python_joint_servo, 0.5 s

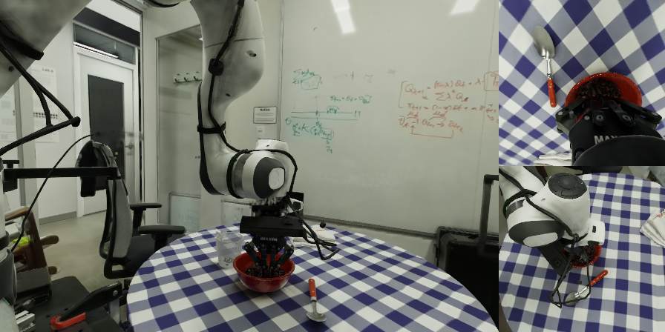R joints -10 36 7 -127 -15 163 -22, 531 -15 35, 0 0 -100, -53 85 0, 6. Camera 19 -385 374, 76 65 -9, 65 -76 2
arm.servo_j([-0.183, 0.633, 0.115, -2.214, -0.255, 2.842, -0.392])
arm.gripper.move(0.006)

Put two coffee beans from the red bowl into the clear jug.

arm.servo_j([-0.212, 0.511, 0.157, -2.258, -0.227, 2.764, -0.407])
arm.gripper.move(0.000)
